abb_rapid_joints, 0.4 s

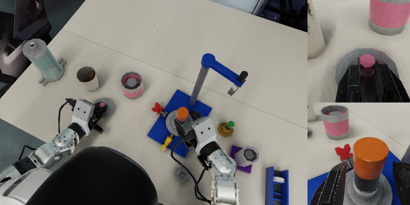R joints -31 -27 18 -8 23 26 34, 324 1 92, 48 84 -27, 87 -49 2, 49. L joints 22 45 -2 -23 -39 1 13, 246 250 26, 93 2 -36, 1 -100 -1, 15. Camera 92 -37 697, 34 21 -92, 52 -85 0
T_ROB_R: MoveAbsJ [-30.7,-26.9,18.5,-7.8,22.8,26.5,33.5], vmax, fine, tool0;
T_ROB_R: g_MoveTo 49.4;
T_ROB_L: MoveAbsJ [22.0,45.3,-2.0,-22.6,-39.4,1.4,13.2], vmax, fine, tool0;
T_ROB_L: g_MoveTo 14.8;

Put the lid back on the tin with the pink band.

T_ROB_R: MoveAbsJ [-28.5,-39.0,13.6,-18.9,27.5,36.4,37.6], vmax, fine, tool0;
T_ROB_R: g_MoveTo 50.0;
T_ROB_L: MoveAbsJ [21.5,52.3,4.4,-32.3,-48.5,9.8,16.1], vmax, fine, tool0;
T_ROB_L: g_MoveTo 8.2;
